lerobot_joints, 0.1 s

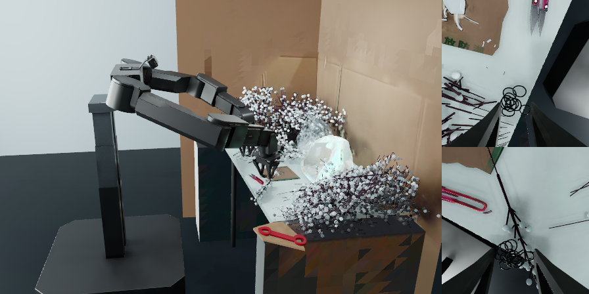R joints -71 30 91 -68 -80 -3 71, 541 -174 74, 4 6 -100, 60 -80 -2, 46. L joints 73 -22 -96 69 74 -17 -67, 508 82 73, 3 -8 -100, -93 -38 0, 34. Camera 138 -1757 787, 13 93 -34, 99 -13 0
{"right_j1.pos": -71.1, "right_j2.pos": 29.8, "right_j3.pos": 90.8, "right_j4.pos": -68.2, "right_j5.pos": -80.2, "right_j6.pos": -3.1, "right_j7.pos": 70.7, "right_grip.pos": 46, "left_j1.pos": 73.5, "left_j2.pos": -21.6, "left_j3.pos": -96.3, "left_j4.pos": 69.3, "left_j5.pos": 74.2, "left_j6.pos": -17.3, "left_j7.pos": -67.3, "left_grip.pos": 34}

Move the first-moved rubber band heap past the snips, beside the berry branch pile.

{"right_j1.pos": -71.3, "right_j2.pos": 32.8, "right_j3.pos": 90.9, "right_j4.pos": -65.0, "right_j5.pos": -80.0, "right_j6.pos": 0.5, "right_j7.pos": 69.7, "right_grip.pos": 42, "left_j1.pos": 71.6, "left_j2.pos": -18.2, "left_j3.pos": -97.9, "left_j4.pos": 64.2, "left_j5.pos": 72.3, "left_j6.pos": -20.1, "left_j7.pos": -65.2, "left_grip.pos": 29}
